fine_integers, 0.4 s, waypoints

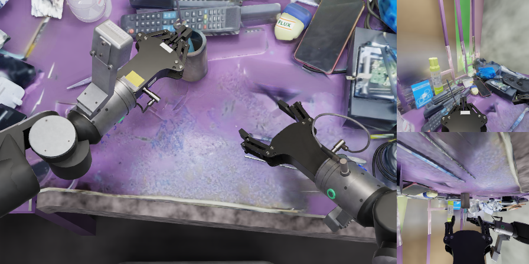R 393 -104 134, 69 52 -50, -60 80 0, 69. L 528 21 165, 75 -63 -18, -64 -77 0, 3. Camera 151 9 851, 30 -1 -95, -1 -100 1
39324,-10374,13357,-6649,20091,3910,6908,52837,2095,16534,19932,-7282,16711,286

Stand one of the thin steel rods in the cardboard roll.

39366,-10459,13369,-6640,20086,3905,7036,52732,2042,15459,19972,-7310,16660,0
